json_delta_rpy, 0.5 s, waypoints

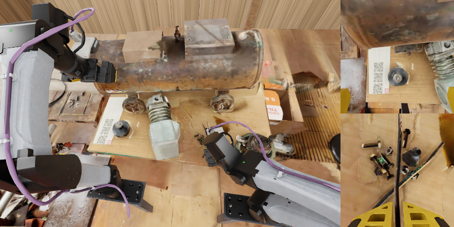R 187 -98 42, 58 21 -78, 35 -93 1, 5. L 275 300 312, 49 1 -87, 4 -100 1, 93. Camera -90 -20 694, 54 14 -83, 14 -99 -7

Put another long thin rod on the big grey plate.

{"right": {"position": {"x": -23.4, "y": -9.0, "z": 77.0}, "rotation": {"roll": 0.5, "pitch": -0.7, "yaw": -0.9}, "grip": 0.00}, "left": {"position": {"x": -0.1, "y": 0.0, "z": 0.0}}}
